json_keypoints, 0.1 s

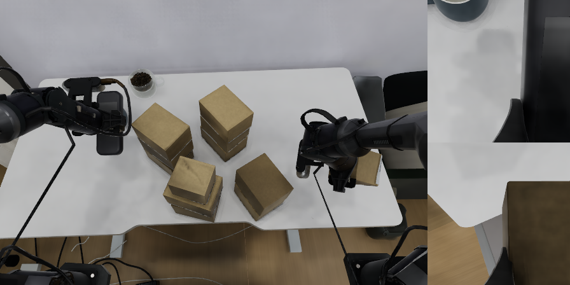R 245 -317 176, 10 -61 -78, 93 -23 30, 66. L 352 268 229, 38 -8 -92, -4 -100 8, 62. Camera -1 3 770, 48 1 -88, -3 -100 -3
{"right": {"points": [233.4, -243.6, 269.9, 205.6, -307.3, 163.0, 285.4, -327.3, 188.9]}, "left": {"points": [305.5, 277.7, 339.4, 350.0, 226.7, 232.2, 353.3, 308.4, 226.0]}}

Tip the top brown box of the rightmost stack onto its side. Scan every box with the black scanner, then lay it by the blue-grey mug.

{"right": {"points": [250.3, -266.8, 247.0, 230.0, -349.7, 156.5, 293.1, -357.2, 173.1]}, "left": {"points": [317.6, 251.1, 375.7, 372.8, 202.2, 275.7, 379.5, 266.2, 269.0]}}
